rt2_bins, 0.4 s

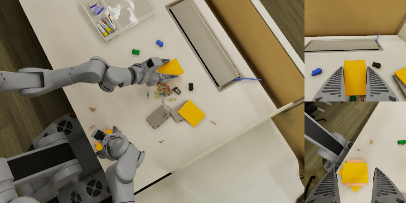R 271 -84 82, -19 36 -92, 88 48 1, 118. L 661 63 68, 77 -3 -64, -4 -100 0, 71. Camera 364 -300 1330, 12 21 -97, 88 -48 0

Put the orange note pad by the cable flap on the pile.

0 128 128 128 128 128 128 0 128 128 128 128 128 128 122
